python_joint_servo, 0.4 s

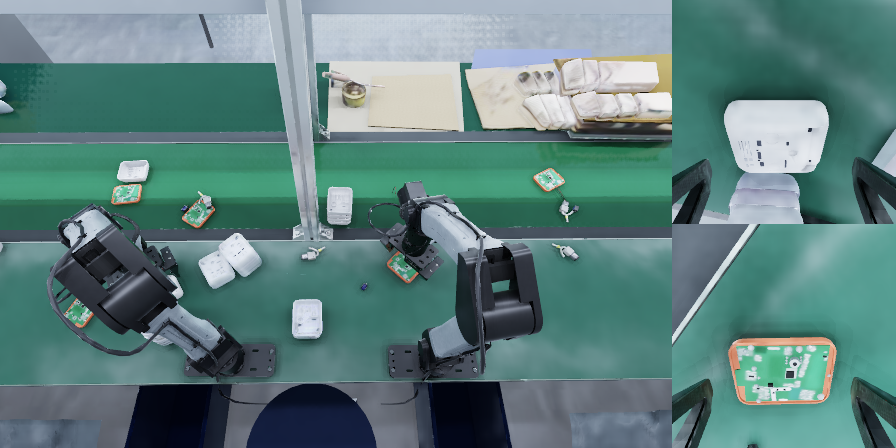R joints 10 89 51 -53 0 55, 237 -188 35, -1 0 -100, -70 -71 1, 98. L joints 49 99 64 -65 -2 11, 164 423 50, -14 -11 -98, 60 -80 0, 98. Camera -103 -5 866, 47 0 -88, 1 -100 1
right.servo_j([0.170, 1.555, 0.884, -0.916, -0.004, 0.953])
right.gripper.move(0.098)
left.servo_j([0.847, 1.729, 1.120, -1.142, -0.032, 0.199])
left.gripper.move(0.098)

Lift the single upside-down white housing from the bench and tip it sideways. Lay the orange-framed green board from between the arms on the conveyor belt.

right.servo_j([0.177, 1.595, 0.834, -0.839, -0.005, 0.953])
left.servo_j([0.857, 1.787, 1.046, -1.019, -0.040, 0.220])
